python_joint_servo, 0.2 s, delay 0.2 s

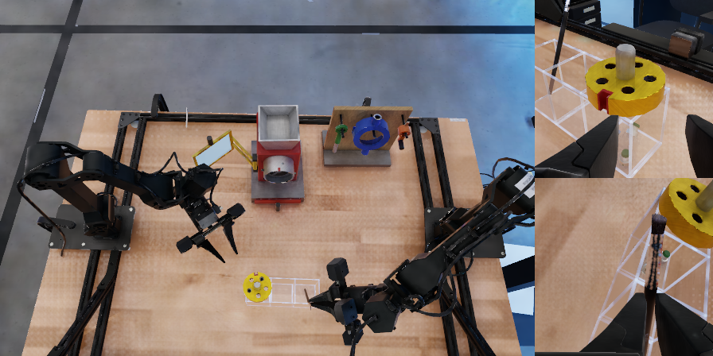R joints 41 94 46 7 34 -3, -193 -88 117, 1 84 -54, 88 25 41, 4. L joints 11 90 28 31 59 26, -91 117 128, -77 -58 -27, -60 80 1, 31. Camera -308 19 1022, 43 1 -91, 2 -100 0
right.servo_j([0.709, 1.638, 0.808, 0.126, 0.590, -0.052])
right.gripper.move(0.004)
left.servo_j([0.188, 1.562, 0.486, 0.545, 1.037, 0.462])
left.gripper.move(0.031)

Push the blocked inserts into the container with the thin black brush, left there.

right.servo_j([0.716, 1.692, 0.774, 0.208, 0.613, -0.071])
right.gripper.move(0.000)
left.gripper.move(0.032)
